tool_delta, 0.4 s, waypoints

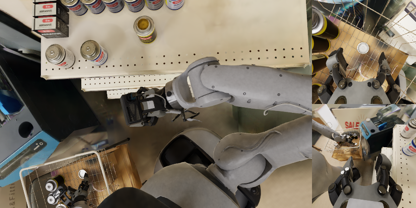R -152 587 5, -86 42 -28, -28 8 96, 67. L -532 1043 -341, -44 75 50, 70 -6 71, 94. Camera 715, -13 99 5, 99 13 0

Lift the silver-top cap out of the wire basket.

R500500500500500500501 L496499505500500500501
